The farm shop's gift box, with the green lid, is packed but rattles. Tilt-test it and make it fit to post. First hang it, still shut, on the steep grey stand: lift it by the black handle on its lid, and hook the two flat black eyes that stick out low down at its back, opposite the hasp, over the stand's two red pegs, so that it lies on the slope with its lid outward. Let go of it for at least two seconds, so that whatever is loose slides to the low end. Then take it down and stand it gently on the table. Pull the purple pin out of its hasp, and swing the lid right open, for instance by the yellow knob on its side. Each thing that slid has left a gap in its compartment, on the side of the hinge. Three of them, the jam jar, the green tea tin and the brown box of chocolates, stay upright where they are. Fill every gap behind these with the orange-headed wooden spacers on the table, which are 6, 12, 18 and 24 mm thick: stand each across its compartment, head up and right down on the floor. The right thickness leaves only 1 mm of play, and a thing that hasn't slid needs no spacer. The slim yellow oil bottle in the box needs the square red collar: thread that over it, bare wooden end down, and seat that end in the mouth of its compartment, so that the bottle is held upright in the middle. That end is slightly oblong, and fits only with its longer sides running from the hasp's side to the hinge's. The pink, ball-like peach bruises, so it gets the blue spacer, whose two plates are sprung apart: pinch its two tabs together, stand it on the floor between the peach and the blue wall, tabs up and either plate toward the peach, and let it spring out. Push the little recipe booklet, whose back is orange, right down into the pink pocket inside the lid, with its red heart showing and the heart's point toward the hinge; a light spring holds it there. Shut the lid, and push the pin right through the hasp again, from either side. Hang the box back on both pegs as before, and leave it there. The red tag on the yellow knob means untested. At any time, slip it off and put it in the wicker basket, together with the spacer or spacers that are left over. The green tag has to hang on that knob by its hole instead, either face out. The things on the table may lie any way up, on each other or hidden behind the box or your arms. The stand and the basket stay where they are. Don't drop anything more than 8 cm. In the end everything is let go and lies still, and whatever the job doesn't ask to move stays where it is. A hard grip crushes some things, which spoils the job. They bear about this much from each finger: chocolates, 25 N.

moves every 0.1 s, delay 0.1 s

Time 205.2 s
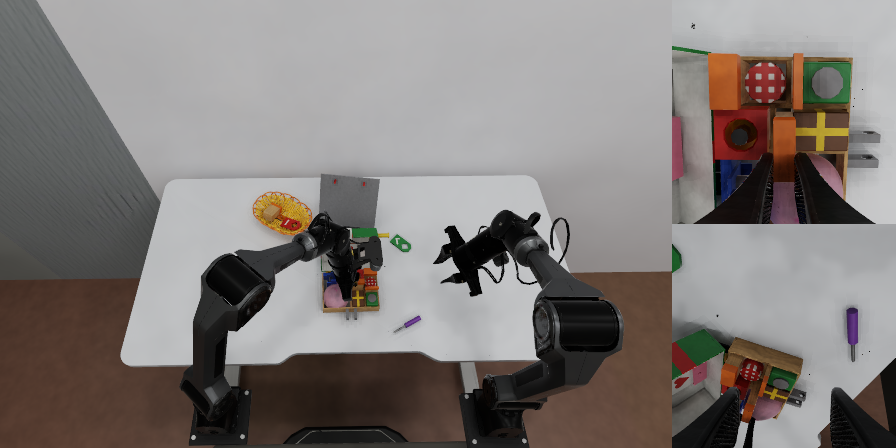C558 R563718352459591506526519405042 L513738355526597501504500400011

hold
hold
hold
L500503500
L500506500
L500509500
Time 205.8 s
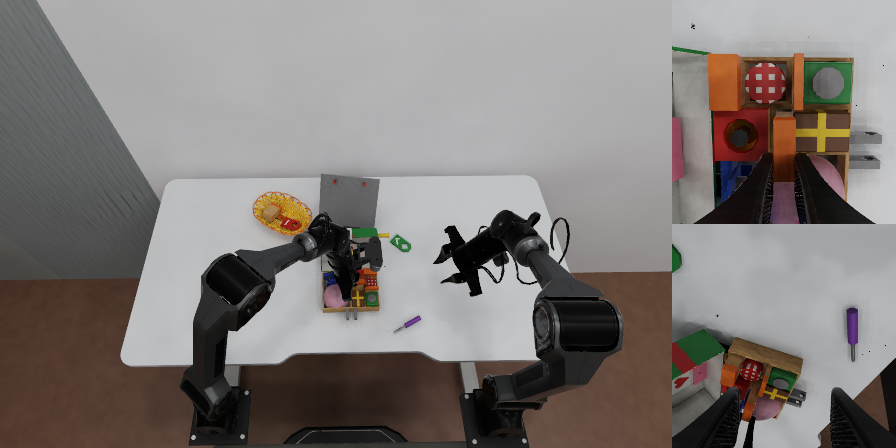C558 R563718352459591506526519405042 L513738355526597501503500400011

L500507500
L500508500
L500507500
L500508500500501500490
L500505500
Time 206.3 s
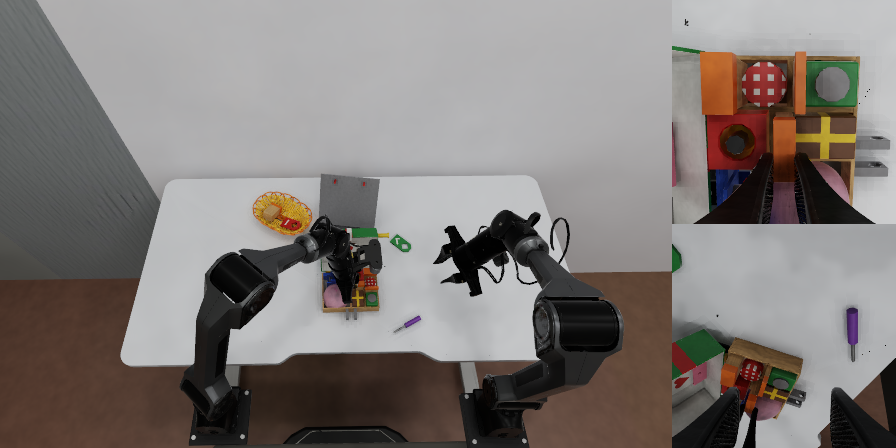C558 R563718352459591506526519405042 L513742355526597501503500400011

L500503500
hold
hold
hold
hold
R493502509500502501489 L500499501500500500514
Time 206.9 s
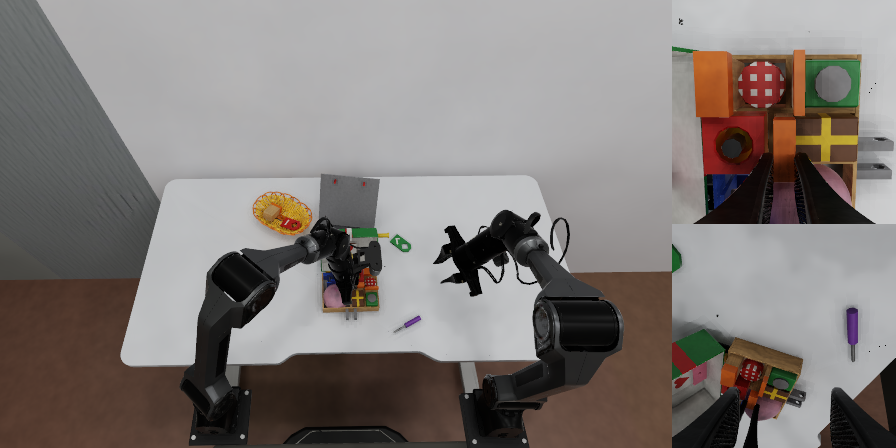C558 R563718352459591506526519405042 L513743355526597501502500400011

R485504517500503502489 L500499501500500500509
R474509534500507504494 L500499501500500500506
R465512547500509505500
R459513556500512507500 L496489499
R456514558500513507500 L491478497500499501500
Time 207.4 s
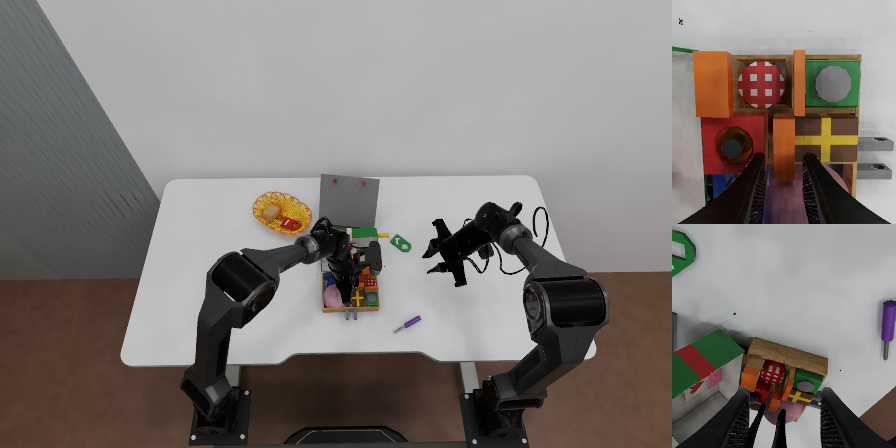C558 R555722361457590506523517404033 L513743355526597501502500400020

R459512555500512507500 L477469491502496500500
R461511551500511507500 L463465484503494499500
R468509542500510506500 L447466476504491499500
R472507536500509505500 L439468471505489498500
R479504527500507504500 L438471470506489498500
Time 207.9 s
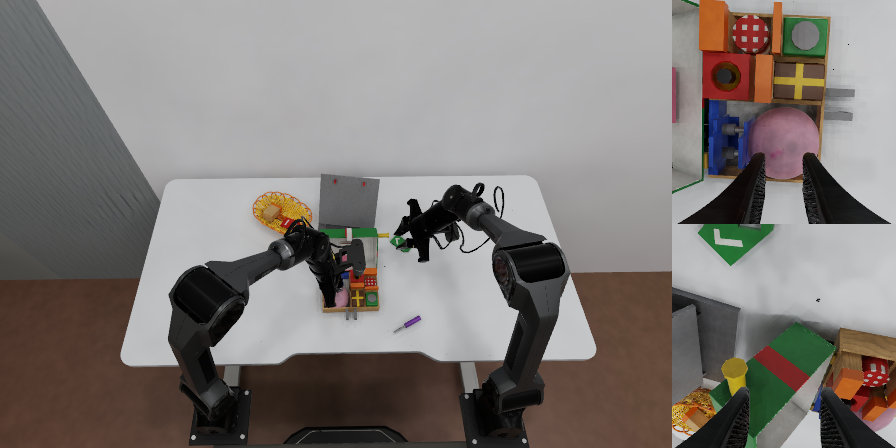C558 R540729380452587511509517402033 L500731349527596505509503400020

R483502522500506504500 L441473472506489498500
R489500514500504503500 L451477477506491498500
R493499509501503502500 L458480480505492499500
R495498506501503501500 L469486484503495500500
R496498505 L476490486501497500500
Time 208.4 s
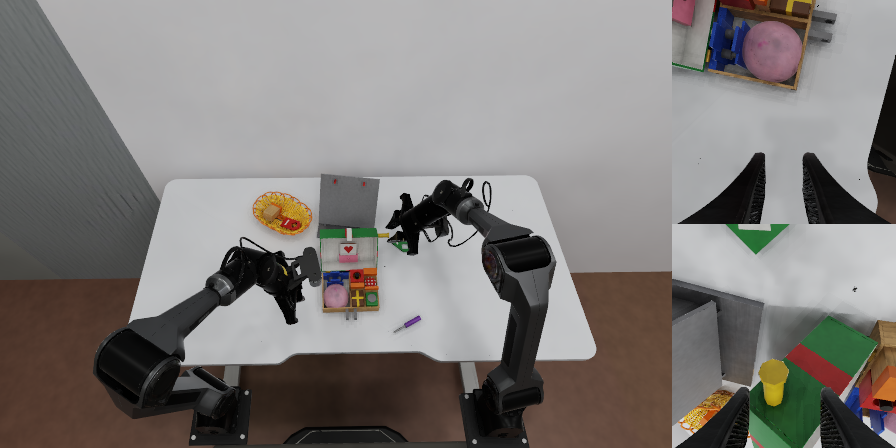C558 R536731385451586512505517402033 L480720339530594517524510403020

R496498505 L485495491
R497498505 L492498495
R497498505 L497499496
R498499503 L499499497
R498500501 L499500497
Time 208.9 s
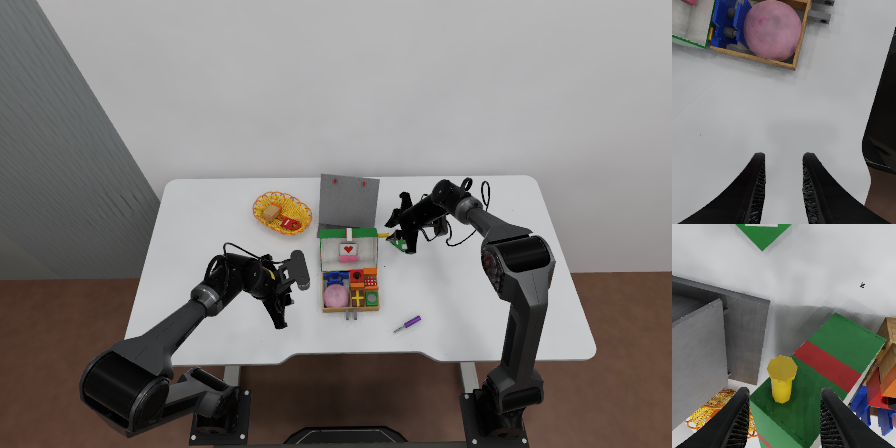C558 R535730386450586514503518402033 L475718337530594519526511404020

L499500497
L499500498
hold
hold
hold
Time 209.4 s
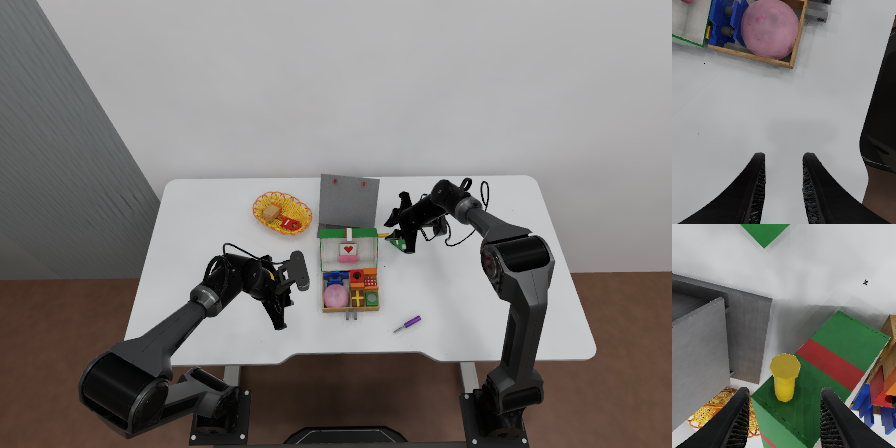C558 R535730386450586514503518402033 L475718336529594518526510404020

hold
R497507501
R493513503
R491516503
R491514503
R493510503
R495506503
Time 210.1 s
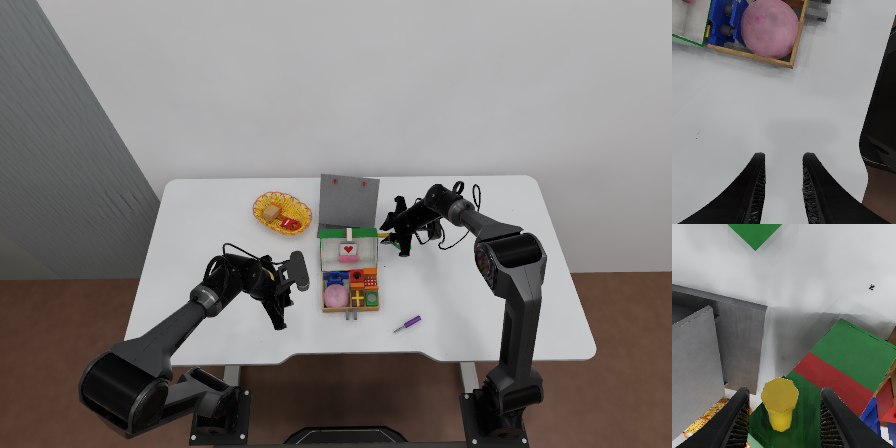C558 R533735387450586513502516401033 L475718336529594518526510404020

R497503502
R498500502
R499499502
hold
hold
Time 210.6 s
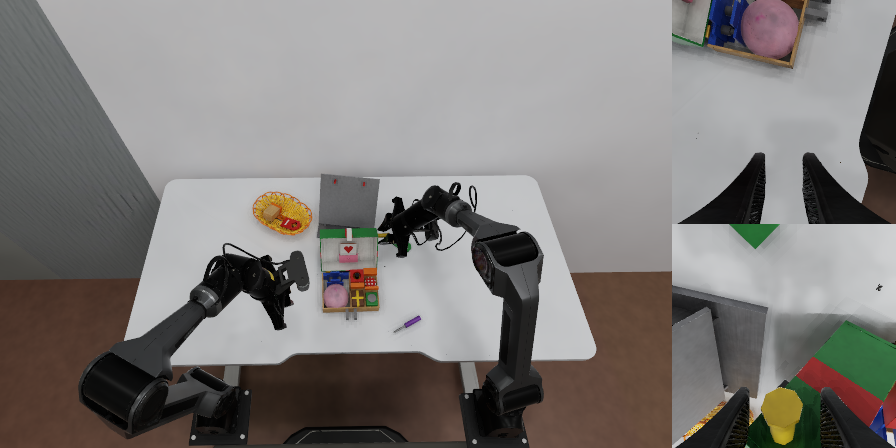C558 R531737387450586514501516401033 L475718336529594518526510404020

hold
R500499500500498501468
R500500500500499501468
R500500500500499500483
R500500500500500500488
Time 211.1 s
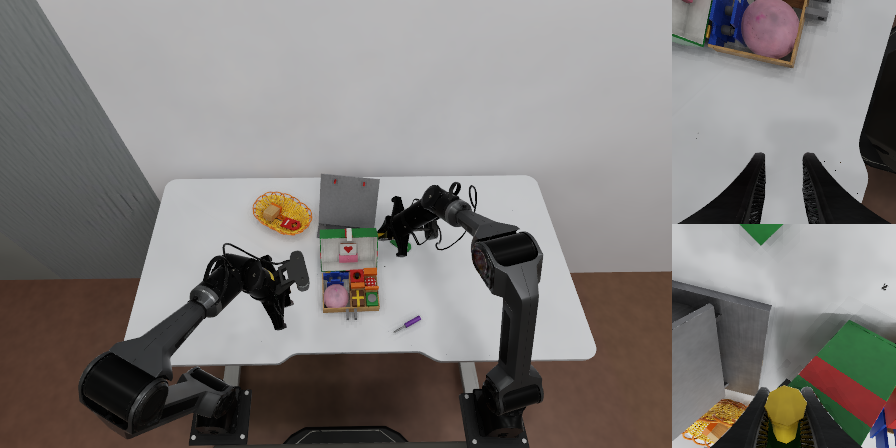C558 R531737388450585514503518402014 L475718336529594518526510404020

R501500500500500500488
R501500500500500500488
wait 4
R500493493
R501487487500499500490
R501482480
R501478476
R500479472
R500481470
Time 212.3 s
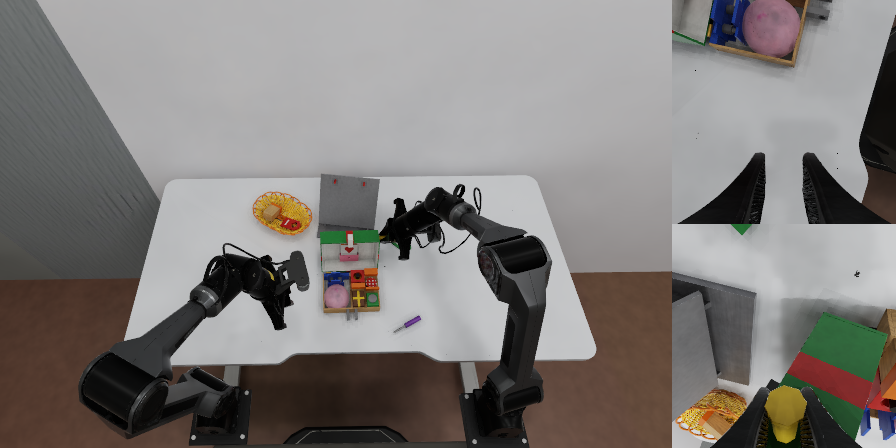C558 R532732383450585514503518402014 L475718336529594518526510404020

R500484469
R500487469
R500492469
R500496469
R501501470
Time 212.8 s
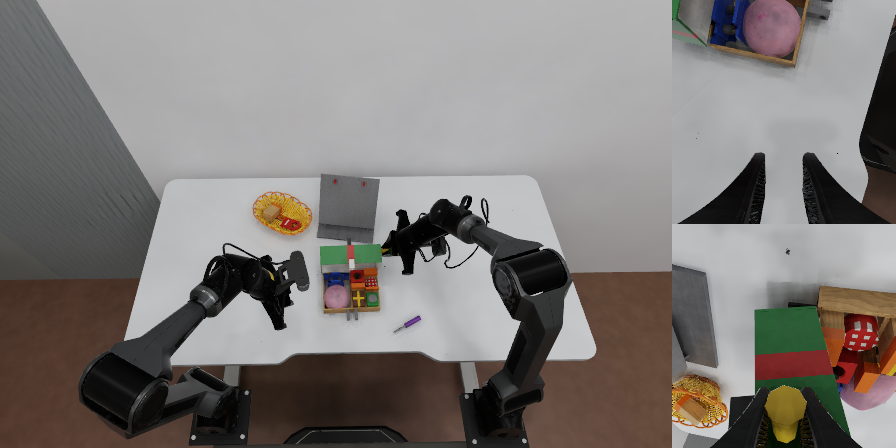C558 R532728370450586512503516401014 L475718336529594518526510404020

R500504470
R500508470
R500511470
R500515471
R500518473
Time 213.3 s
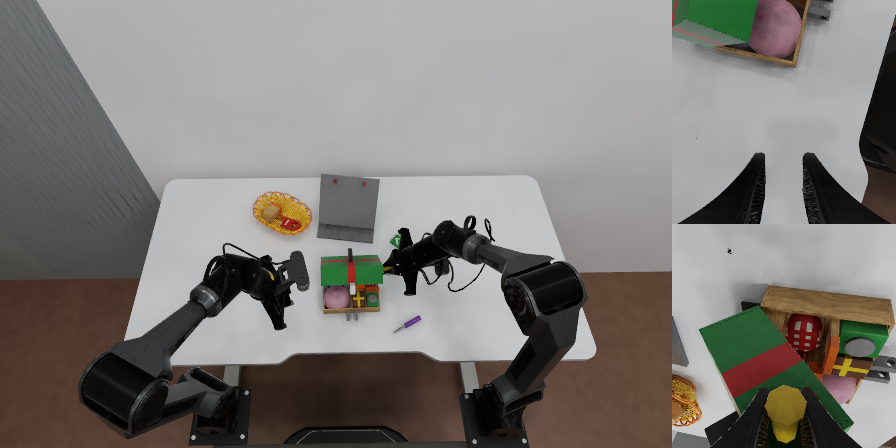C558 R532731358450585513503517402014 L475718336529594518526510404020

R500521476500500500490
R500522480
R500521484
R500522487
R500520490
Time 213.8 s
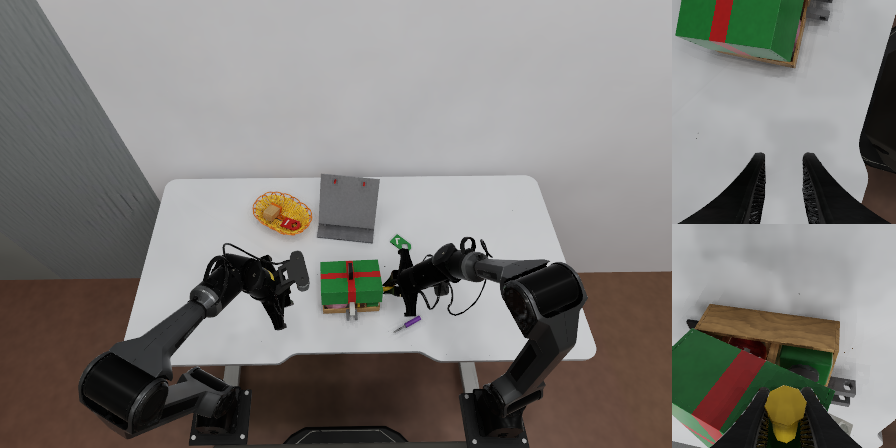C558 R533739349449585513504518402014 L475718336529594518526510404020

R501517493
R501510496
R501505498
R501502499499501499514
R501502499
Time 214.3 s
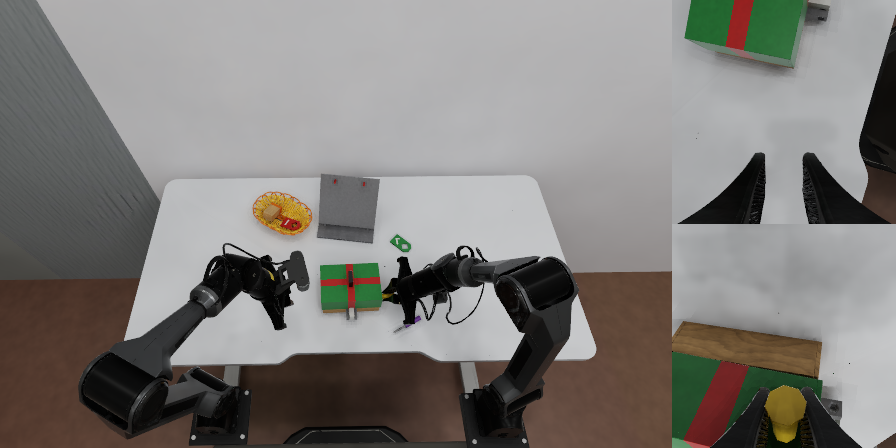C558 R533744347449585514504518402015 L475718336529594518526510404020

R501502499
R500502499500500500492
R500501499500499500491
R500501499500499500495
hold
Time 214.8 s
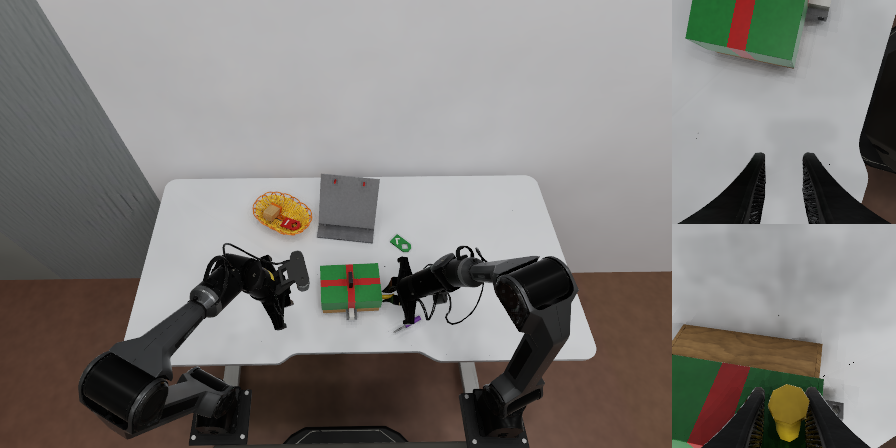C558 R533744347450585514503518402019 L475718336529594518526510404020

hold
hold
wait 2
R500500499500500500483
R500500499499500500483
R500500499499500500487
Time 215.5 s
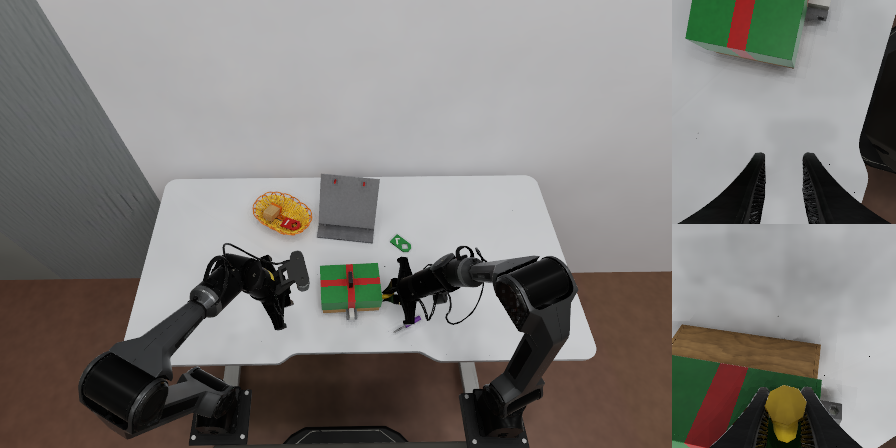C558 R533744347450585514504518402014 L475718336529594518526510404020

R500500499499500500487
R500500499500500500487
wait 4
R500500500500500500518 L503497501499493500517
R500500500500500500518 L505493502499487501517
R500500500500500500514 L512489507497476501508
L517486512496469501500
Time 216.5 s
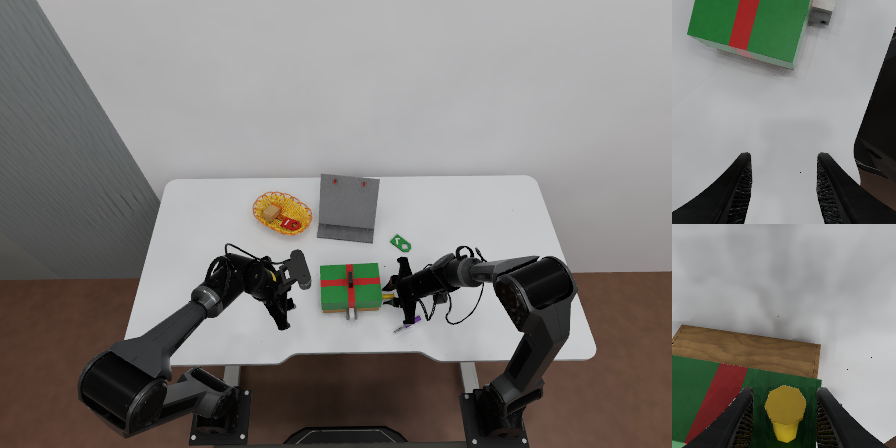C558 R533744347450585514504518402029 L475718336529594518532509406036

R507490498 L528490517495464500500
R515480497500501500500 L536496521495462500500
R529467500504506500500 L548505526494459500500
R540460505509511500500 L556511531494457500500
R551457511513517500500 L558519531494454500500
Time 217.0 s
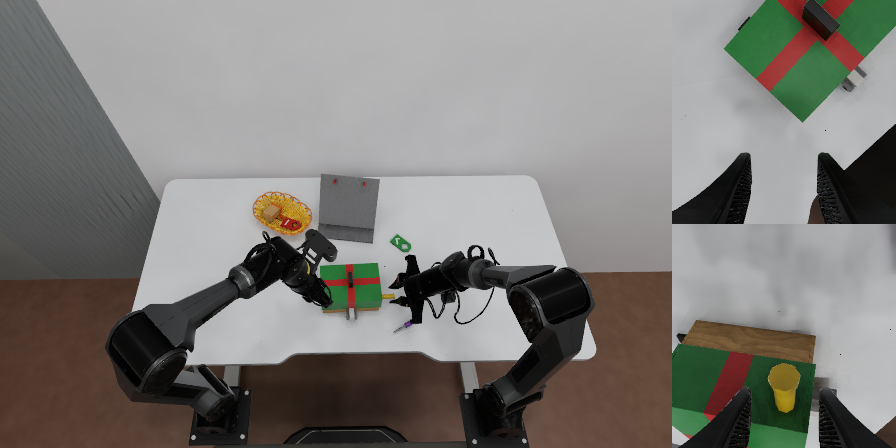C558 R538738347450585517500520402031 L490716343516596522576502435036

R556456514516521500500 L555524529494453500500
R551461513515520500500 L541525522495456500500
R545466511514517500500 L528523516495461501500
R533474509511512500500 L516517510497471501500
R524480507508509500500 L510513507498478501500
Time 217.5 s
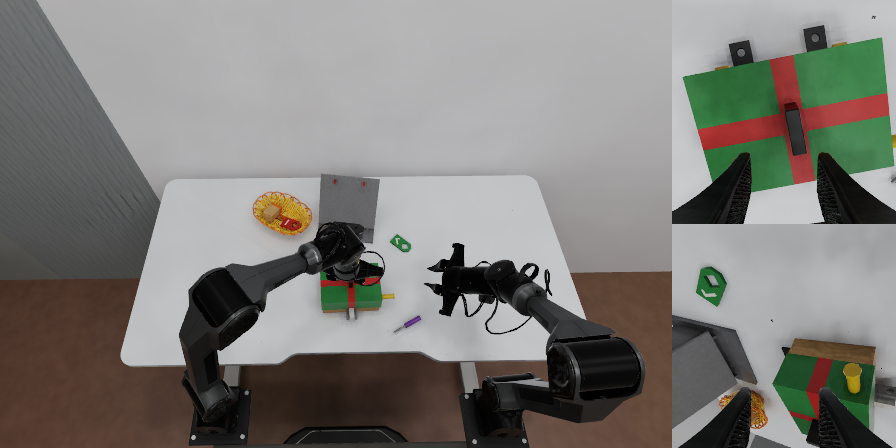C558 R558722352458579546474538411031 L509726353503598519600499490036

R513488504505504500500 L506506504500488501500
R507493502503502500500 L504502503501495501500
R503496501 L502499502
R502496501 L502499502
R501495502 L502499502
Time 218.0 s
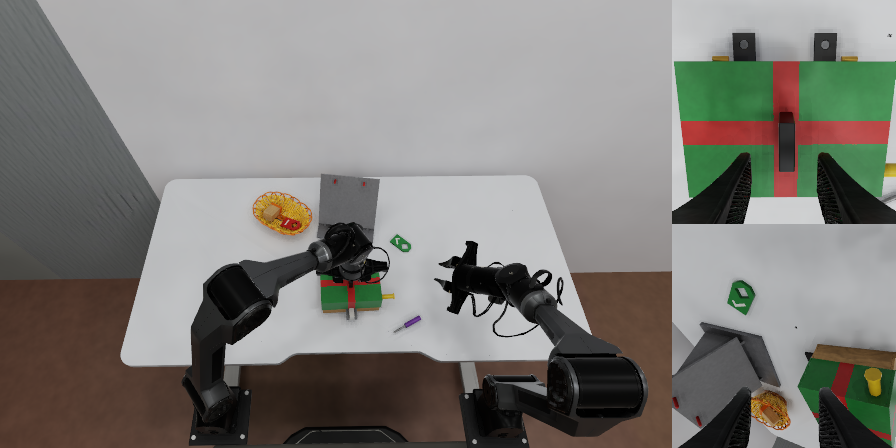C558 R563719352461577551469541414031 L510729354500599517600499505036

R501495502 L502499502
R501496502 L501499502
R501497501
R500498501
hold
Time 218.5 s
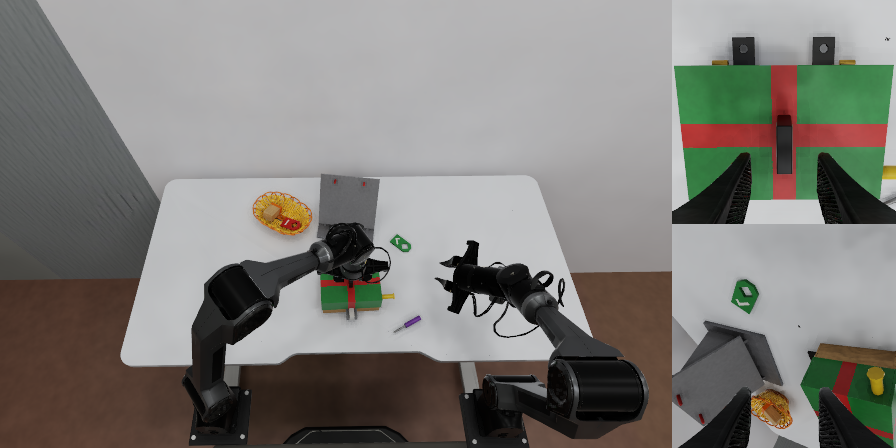C558 R563718353461576552469542415031 L510728354499598518600500505036

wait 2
L500508503
L500516506
L500519507
L499519507
L498516505
